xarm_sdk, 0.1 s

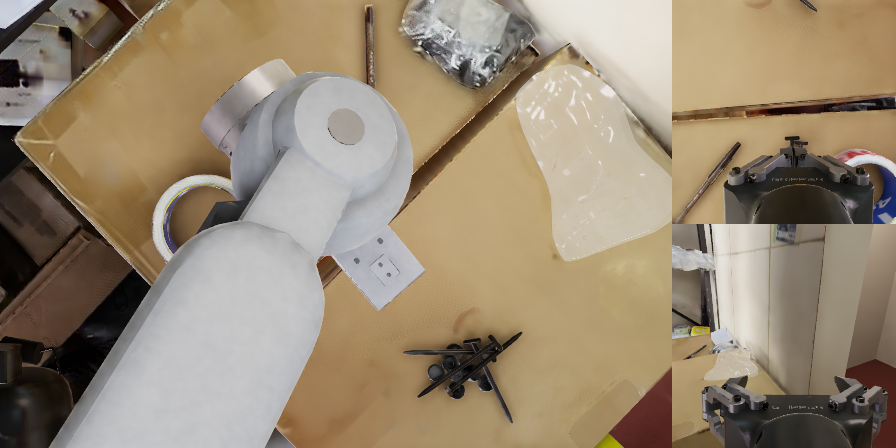R 420 -342 180, 93 26 -28, 27 -96 1, 102. L 583 122 36, -8 -7 -99, -66 76 1, 3. Camera 593 151 720, -3 -7 -100, 2 -100 7
right.set_servo_cartesian([420.0, -342.3, 180.5, 178.6, -73.9, 17.0])
right.set_gripper_position(850)
left.set_servo_cartesian([582.9, 121.5, 35.5, 179.7, -6.1, -139.0])
left.set_gripper_position(26)

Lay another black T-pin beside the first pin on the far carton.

left.set_servo_cartesian([584.1, 121.8, 27.9, 180.0, -6.1, -139.1])
left.set_gripper_position(0)
